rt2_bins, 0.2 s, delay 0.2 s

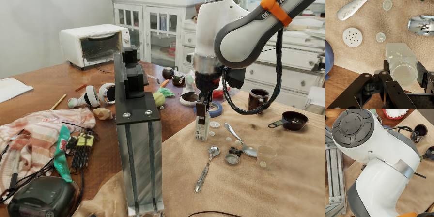R 579 -24 85, -1 -1 -100, -15 99 -1, 42. Camera 391 552 474, 44 -74 -51, -86 -51 0

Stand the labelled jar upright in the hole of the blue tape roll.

0 133 105 152 129 128 119 250
